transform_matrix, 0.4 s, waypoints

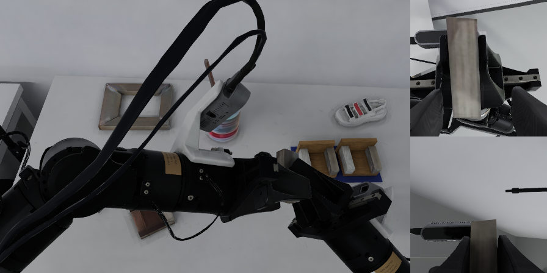R 207 -58 376, 58 71 41, 10 44 -89, 16. L 174 -39 388, 15 -90 -42, -13 -43 89, 46. Camera -5 38 762, 56 3 -83, 6 -100 0
right matrix: 0.810 0.100 0.577 0.207 -0.557 0.435 0.707 -0.058 -0.181 -0.895 0.409 0.376; gripper: 0.016
left matrix: 0.980 -0.131 0.152 0.174 0.081 -0.435 -0.897 -0.039 0.184 0.891 -0.415 0.388; gripper: 0.046

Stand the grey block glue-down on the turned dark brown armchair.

right matrix: 0.807 0.086 0.585 0.205 -0.556 0.444 0.702 -0.061 -0.199 -0.892 0.406 0.373; gripper: 0.000
left matrix: 0.975 -0.075 0.211 0.187 0.149 -0.490 -0.859 0.006 0.168 0.869 -0.466 0.394
